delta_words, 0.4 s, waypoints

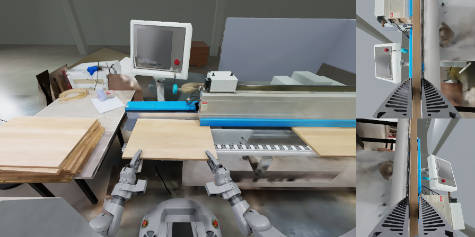R 167 630 525, -34 -8 94, 0 -100 -8, 22. L -206 631 532, 17 -9 98, -1 100 9, 21. Base. Camera 665, 1 59 81, 100 -1 0

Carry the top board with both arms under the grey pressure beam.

R cw 1 close 22 L right 1 near 1 tipaway 0 close 21 B499481500
